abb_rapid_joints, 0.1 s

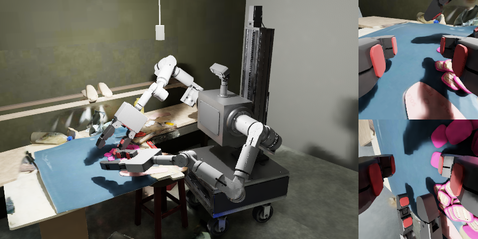R joints 36 91 129 81 93 -31 -16, 749 -123 69, 67 14 -73, -72 -15 -68, 106. L joints -125 -71 145 -103 -27 30 -16, 754 -5 67, 60 -77 -23, -79 -61 0, 106. Torso joints 44. Base. Camera 1000 1547 855, -36 -87 -34, -92 38 0
T_ROB_R: MoveAbsJ [36.3,91.3,129.2,80.7,92.7,-31.0,-15.6], vmax, fine, tool0;
T_ROB_R: g_MoveTo 106.0;
T_ROB_L: MoveAbsJ [-125.4,-70.5,144.7,-102.5,-27.2,30.4,-16.4], vmax, fine, tool0;
T_ROB_L: g_MoveTo 106.0;
Set_torso [44.2];
Set_base [0.0,0.0,0.0];

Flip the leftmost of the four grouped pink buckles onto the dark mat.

T_ROB_R: MoveAbsJ [35.8,90.9,129.5,80.4,92.6,-30.8,-16.8], vmax, fine, tool0;
Set_base [-0.1,-0.1,0.0];
